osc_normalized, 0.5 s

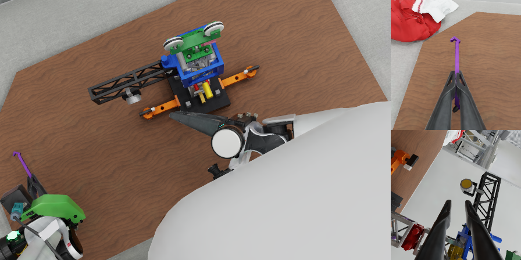R 281 5 141, 68 70 -20, -17 42 89, 17. L 309 252 79, 87 7 -48, 9 -100 1, 3. Camera 151 45 817, 15 -8 -99, -45 -89 0

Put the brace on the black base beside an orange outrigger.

[-0.023, -0.042, -0.023, 0.030, 0.064, 0.110, 0.19, -0.064, -0.165, 0.049, -0.032, -0.008, -0.137, 1.00]
